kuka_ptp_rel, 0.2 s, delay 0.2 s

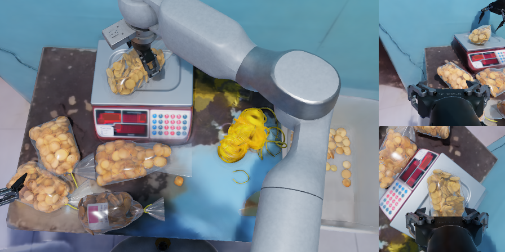R joints 24 78 -67 65 7 -15 -71, 600 22 179, 13 17 -98, 81 55 20, 101. L joints 128 -72 -75 -136 -29 32 30, 305 346 158, 80 -20 -57, -24 -97 0, 102. Camera 114 -116 992, 34 0 -94, 0 -100 0

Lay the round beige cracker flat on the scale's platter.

R: PTP_REL {A1 -0.17, A2 -2.92, A3 0.67, A4 0.82, A5 0.83, A6 -2.66, A7 0.33}
R: GRIP(94.3)
